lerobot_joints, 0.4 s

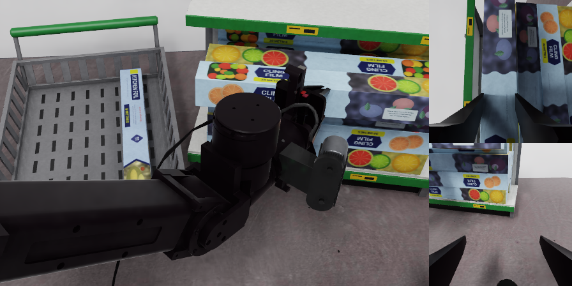R joints -3 5 0 -9 -2 0, 240 -314 111, 97 -4 -26, -4 -100 -1, 92. L joints -50 118 81 34 -7 89, 415 -152 218, 73 -68 -7, -7 2 -100, 37. Camera -48 18 617, 71 -6 -70, -8 -100 0
{"right_j1.pos": -3.3, "right_j2.pos": 5.3, "right_j3.pos": 0.4, "right_j4.pos": -8.9, "right_j5.pos": -1.5, "right_j6.pos": 0.2, "right_grip.pos": 100, "left_j1.pos": -50.4, "left_j2.pos": 118.4, "left_j3.pos": 80.9, "left_j4.pos": 33.8, "left_j5.pos": -7.3, "left_j6.pos": 88.9, "left_grip.pos": 40}

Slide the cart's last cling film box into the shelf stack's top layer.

{"right_j1.pos": -3.3, "right_j2.pos": 5.3, "right_j3.pos": 0.4, "right_j4.pos": -8.9, "right_j5.pos": -1.5, "right_j6.pos": 0.2, "right_grip.pos": 100, "left_j1.pos": -47.1, "left_j2.pos": 127.2, "left_j3.pos": 93.2, "left_j4.pos": 32.2, "left_j5.pos": -2.7, "left_j6.pos": 90.4, "left_grip.pos": 0}
